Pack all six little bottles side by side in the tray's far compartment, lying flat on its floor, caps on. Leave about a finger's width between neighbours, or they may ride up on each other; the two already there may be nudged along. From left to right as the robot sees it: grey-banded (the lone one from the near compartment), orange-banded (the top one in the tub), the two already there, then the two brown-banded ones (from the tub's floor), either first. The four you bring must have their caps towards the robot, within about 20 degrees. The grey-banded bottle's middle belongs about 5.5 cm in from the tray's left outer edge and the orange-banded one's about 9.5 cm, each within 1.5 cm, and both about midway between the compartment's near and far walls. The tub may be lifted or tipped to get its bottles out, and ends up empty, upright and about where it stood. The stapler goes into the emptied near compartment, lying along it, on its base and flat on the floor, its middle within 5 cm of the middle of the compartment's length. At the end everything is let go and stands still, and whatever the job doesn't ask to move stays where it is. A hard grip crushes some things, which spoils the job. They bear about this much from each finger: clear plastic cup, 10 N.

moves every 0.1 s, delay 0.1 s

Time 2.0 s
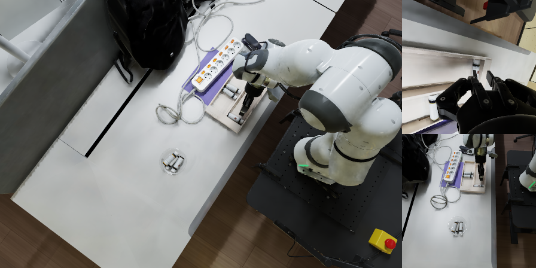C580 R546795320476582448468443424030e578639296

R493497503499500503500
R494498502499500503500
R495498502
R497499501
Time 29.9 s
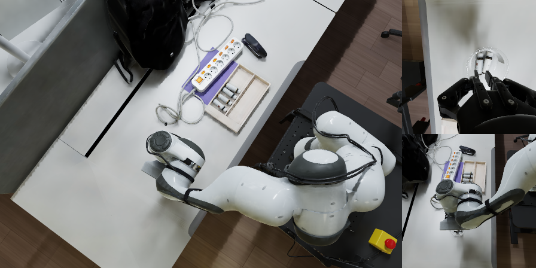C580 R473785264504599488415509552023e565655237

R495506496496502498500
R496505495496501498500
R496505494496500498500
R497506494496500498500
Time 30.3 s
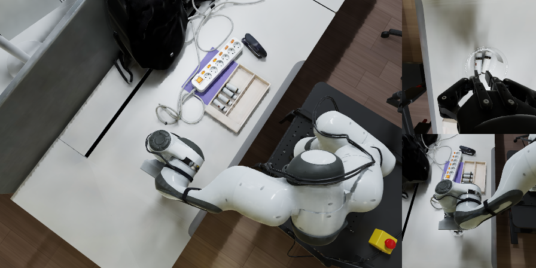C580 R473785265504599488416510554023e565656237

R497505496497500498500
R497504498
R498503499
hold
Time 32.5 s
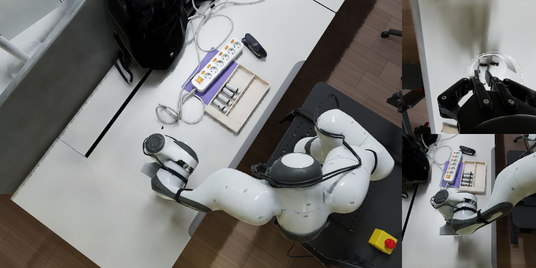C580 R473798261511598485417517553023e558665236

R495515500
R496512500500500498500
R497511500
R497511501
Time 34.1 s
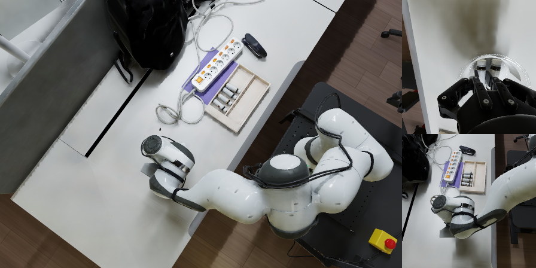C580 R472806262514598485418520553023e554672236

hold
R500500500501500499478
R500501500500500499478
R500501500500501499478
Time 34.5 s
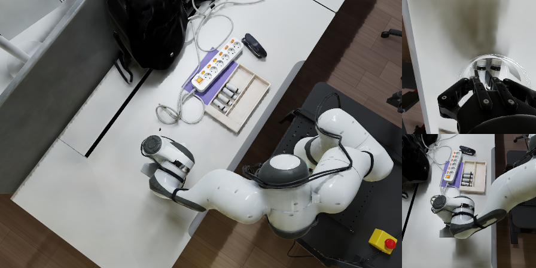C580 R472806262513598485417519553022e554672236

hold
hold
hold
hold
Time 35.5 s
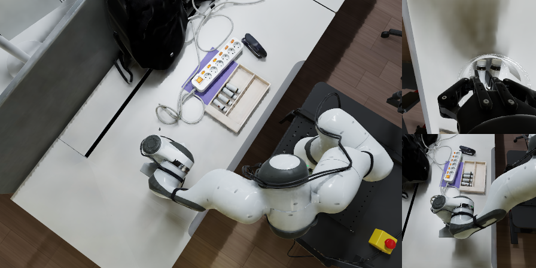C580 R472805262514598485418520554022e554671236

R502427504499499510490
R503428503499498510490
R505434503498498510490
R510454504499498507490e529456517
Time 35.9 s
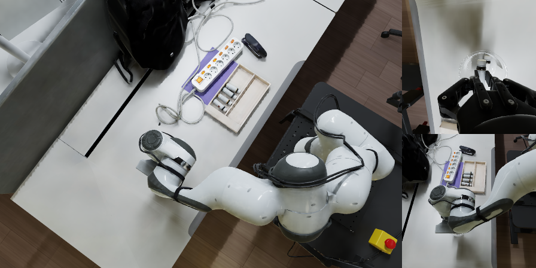C580 R469789264506599485417513555022e560662237

R514470506499497505490e522466515
R522483514501493502490
R527490521502489501490
R536492536503482501490
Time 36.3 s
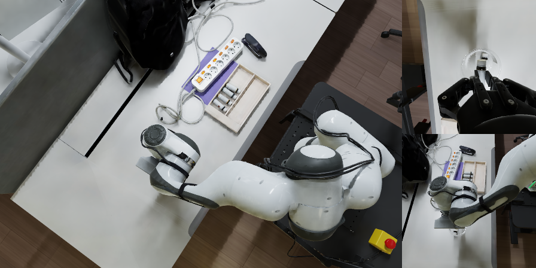C580 R471782266504599486416511553022e564655240

R543491547504476501490
R553490560505470501490
R560488567505466502490
R566489571505463502490e531457538
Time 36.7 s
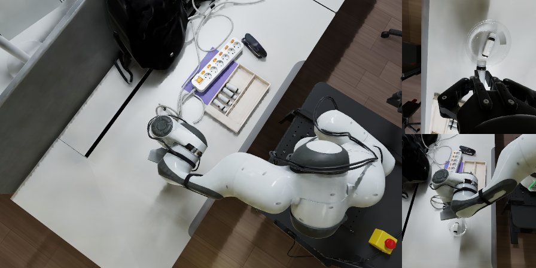C580 R480782282509599494407510534022e565652242

R570489571505461503490e535455543
R571490569505460503490
R571491567504459504490
R571493565503459505490
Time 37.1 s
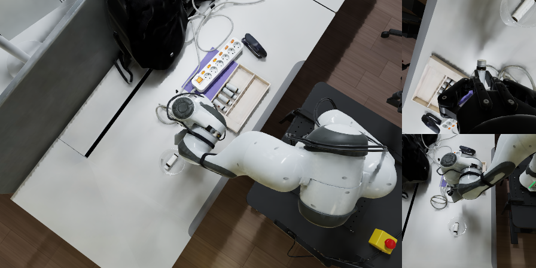C580 R498781308509599508400509500022e570645250

R570495564503458505490
R570496564502458506490
R568497562502458507490e545468572
R564497559501459508490
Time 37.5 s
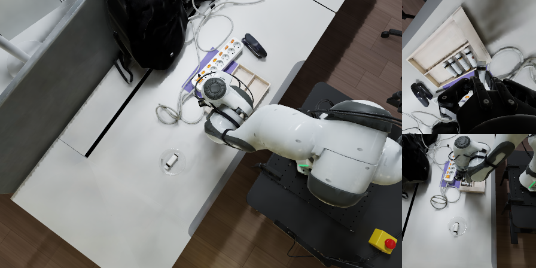C580 R517780333504598519407510464022e576638262

R559496556500460510490
R548494547500464510490
R540492542501466511490e543487556
R531500534501471509490e526496546
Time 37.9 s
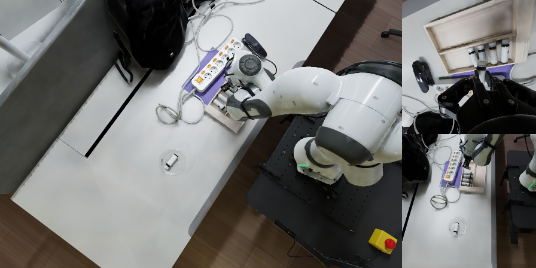C580 R535782352494598519423507436022e582634281

R526511529500475506490e511503541
R520525521499481503490e494512538
R513537515498486499490e480520537
R507538509499491497490
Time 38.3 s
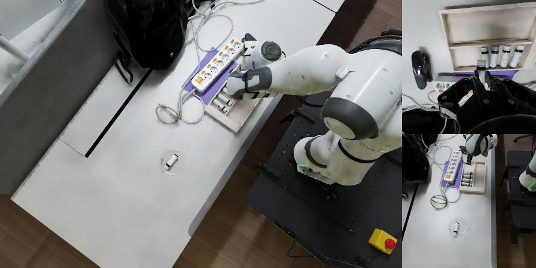C580 R541784359484598514435501424022e586634292

R502536503499493496490
R499524501500495497490
R500511502502496498490
R501502504503497499490
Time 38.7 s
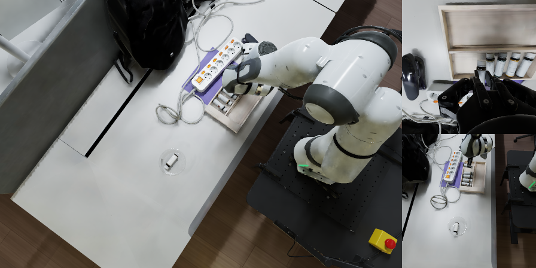C580 R542796360486599509439499421022e579640300

R502497503503497499490
R504495503503497500490
R504495502503497499490
R505495502503497499490
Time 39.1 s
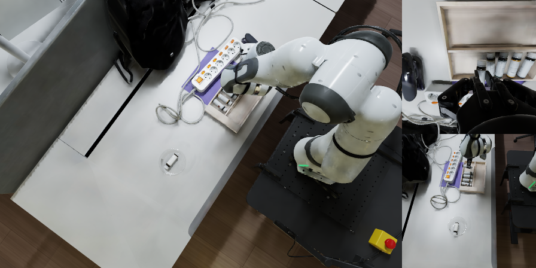C580 R542797361486599509440499420022e578641301

R504496501502498500490
R504496500
R504497498
R503497497
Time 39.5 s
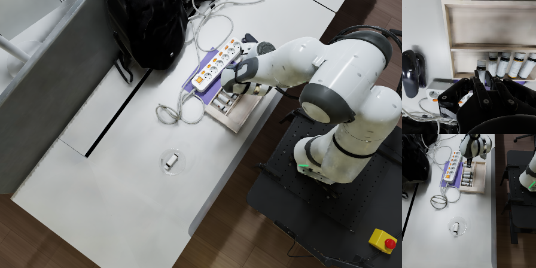C580 R542796362486598511441501419022e578641301

R501497497
R500497498
R499497499
hold
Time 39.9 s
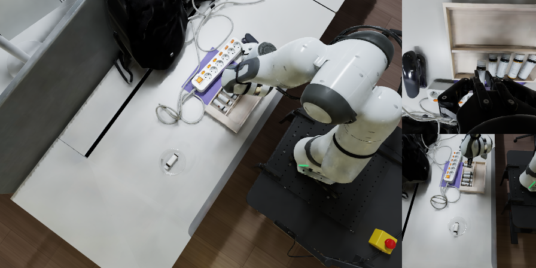C580 R543796361486598511442501419022e579640301

hold
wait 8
R499505500
R499509500499500499490
R499513500
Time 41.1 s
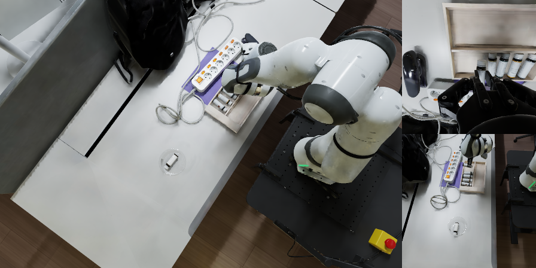C580 R543795361486598511441501419022e579640300

R500516501498500498490
R501518502498500498490
R501519503498500498490
R501519503498500498490
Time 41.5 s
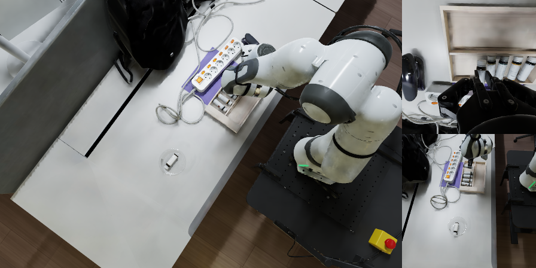C580 R544797360487599510441501419022e578641301

R501519502498500498490
R501518503498500498490
R500517504
R498514505498500499514
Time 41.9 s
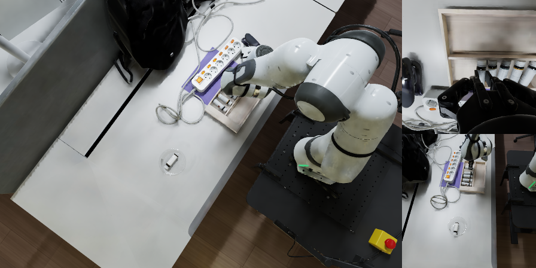C580 R545801359489599509441501419022e576643303

R498512505498500499506
R498510505498500499506
R498508505
R499507505
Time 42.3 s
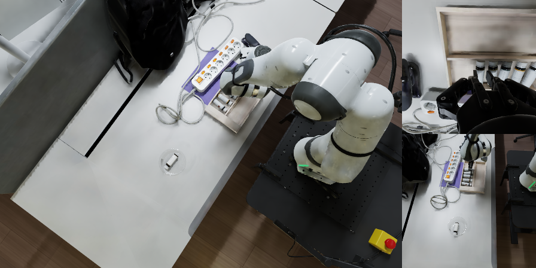C580 R544802359490599508441500419028e575644304

R499507506
R500506505
R500505504
R500503502
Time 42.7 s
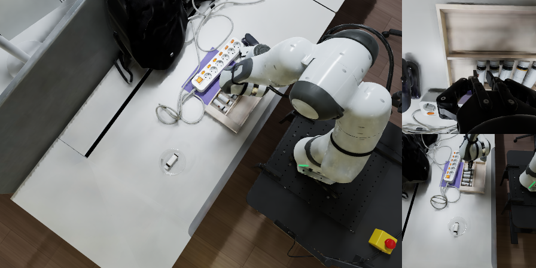C580 R544804360490599507441500419028e574645304

hold
hold
hold
hold
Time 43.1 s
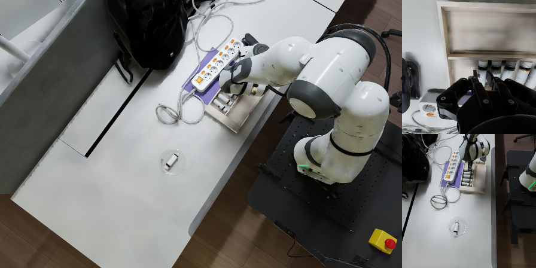C580 R544805361490599506442500419028e573646305

hold
hold
hold
hold
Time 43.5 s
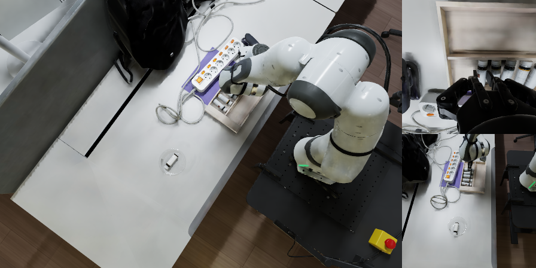C580 R544804360490599507441500419028e574645304

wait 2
R501493499501500501500
R501487499502500502500
R501471499504500503500
R501456499506500505500
R499446496507502506500
R497442492507503506500
R491454480505507504500
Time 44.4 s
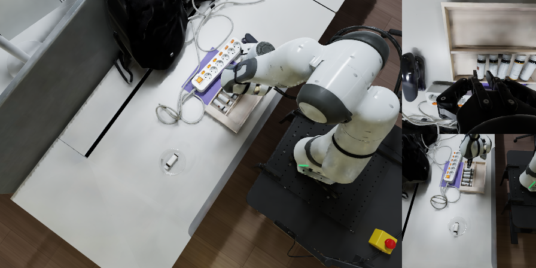C580 R543796361487599510441501420028e578641300

R485468471502511503500
R474482455499518501500
R465491446496523500500
R454496435494530500491
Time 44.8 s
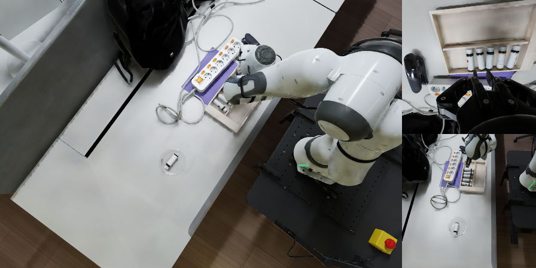C580 R537787354486598513431500427028e583635290

R446497426493534501491
R441498422492538502493
R439499422492539503500
R437500425492540503500
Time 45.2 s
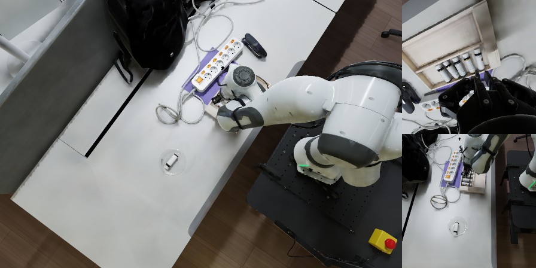C580 R521786331489599509411494454019e580634277

R436501430493540503500
R435502433493540503500e478515462
R434504433493540504500e477519461
R432505432494540505500
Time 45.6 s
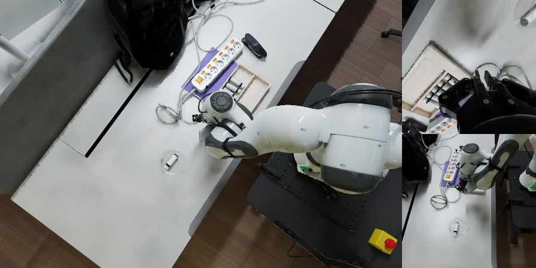C580 R503784307488599505401488492019e577636266

R432506429494540506500
R432507429495538506500
R434508430496537507500
R441509440497532506500
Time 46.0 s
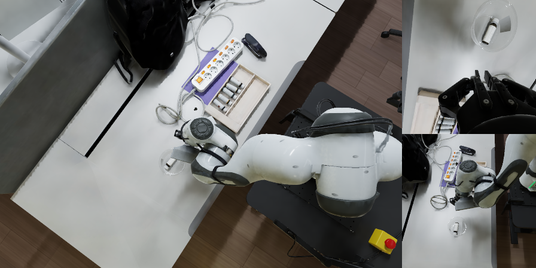C580 R484784285483598504407483532019e573641254

R448509450498529505500
R459509465499522504500
R467509476499517503500
R477509488500511501500
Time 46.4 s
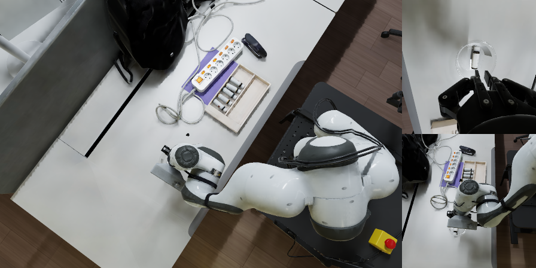C580 R471785268479598507420479556019e570648242

R485509495500507500500
R490508499499504500500e492510496
R493506499
R495505498
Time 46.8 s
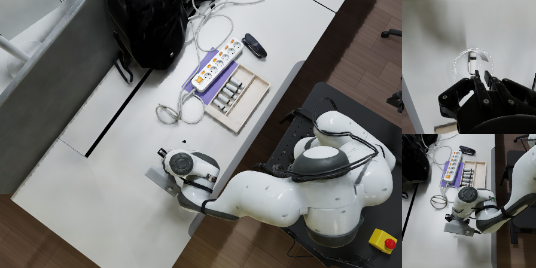C580 R467786266479597510424477561019e569652238

R496504498
R496504498
R496504498
R496504498
R497504497
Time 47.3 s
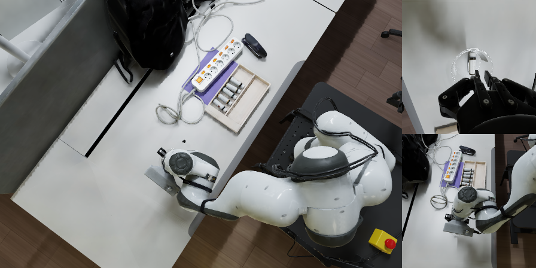C580 R467786267479597509425478562019e568652238

R498503498
R499502498
hold
hold
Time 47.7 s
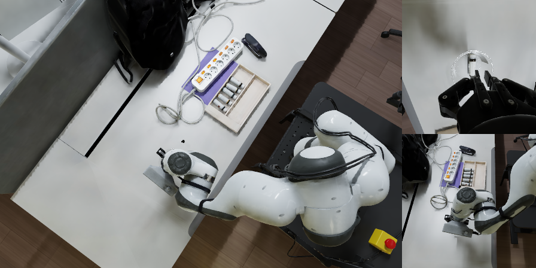C580 R466787266479597508425478563019e567653238

hold
hold
hold
R501506500500500499500
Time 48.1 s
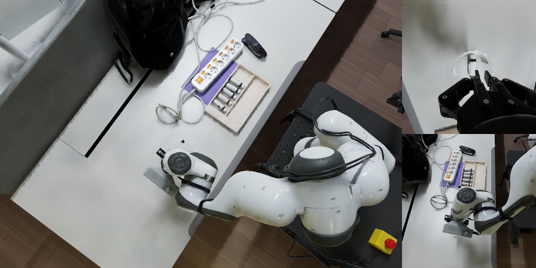C580 R466787266479597508425478562019e567653238

R500513500
R500524500501500497500
R499532501501500496500
R498536502501500496500
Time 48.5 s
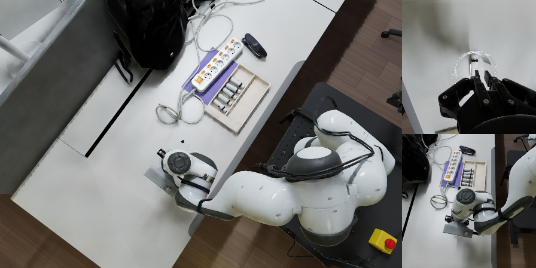C580 R467791265481598508424480562019e565655238

R497536502501500496500
R496530502501500497500
R496524501
R496516500501500499500
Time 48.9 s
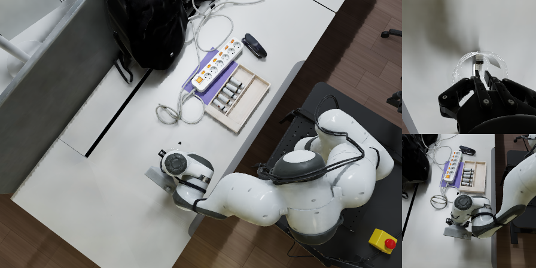C580 R467799266485598508423483562019e561660237

R497511500
R497508500
R498507500500500499500
R498507500
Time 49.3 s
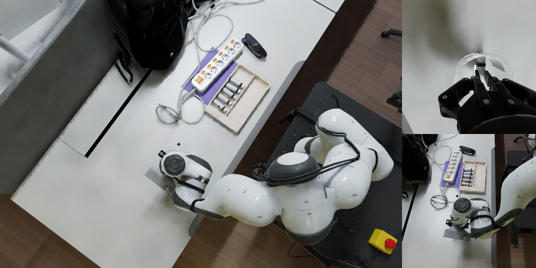C580 R467804266486599509423484562019e559664236

R498507501
R498507501
R499506501
R499504500
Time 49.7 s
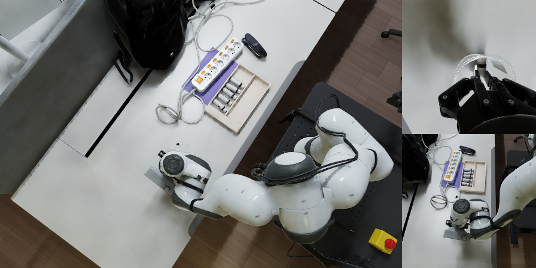C580 R466806266487599508423484562019e558665236

R499503500
hold
hold
hold
R499501501501500500481
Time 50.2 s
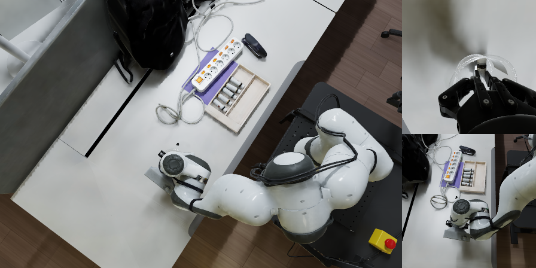C580 R466806266487599508423485562019e557666236

R499501501501500499481
R499501501501500499483
R500501501501500499483
R501501501501500499483
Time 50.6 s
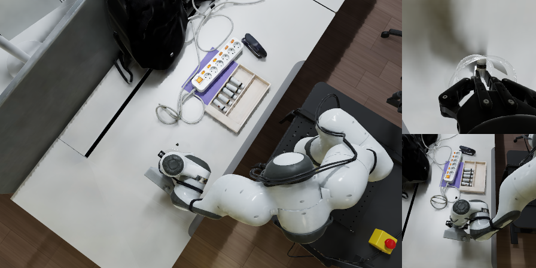C580 R466806266487599508423484562018e557666236

hold
hold
hold
hold
hold
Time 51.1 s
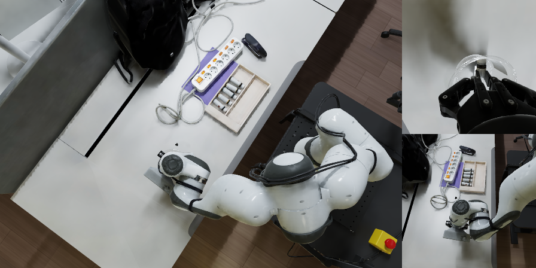C580 R466807266487599508423485561018e557666236

hold
hold
hold
hold
